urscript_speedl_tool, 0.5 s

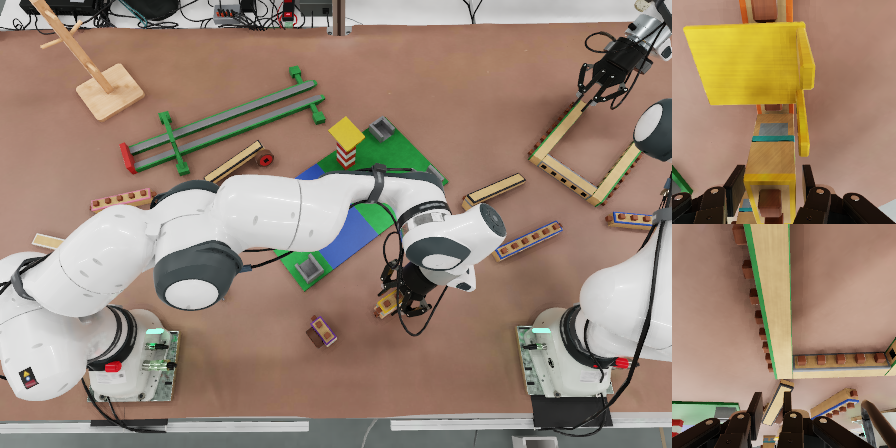R 655 912 686, -48 70 -52, 73 -1 -69, 22. L 117 960 163, -42 86 -28, 55 0 -83, 50. Camera 1036, -1 94 35, 100 1 0

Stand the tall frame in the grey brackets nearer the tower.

speedl(in_tool([0.021, 0.000, 0.021, 0.00, 0.00, 0.00]), a=5) # right
rq_move(75) # right
speedl(in_tool([-0.003, -0.003, -0.093, 0.00, 0.00, 0.00]), a=5) # left
rq_move(108) # left
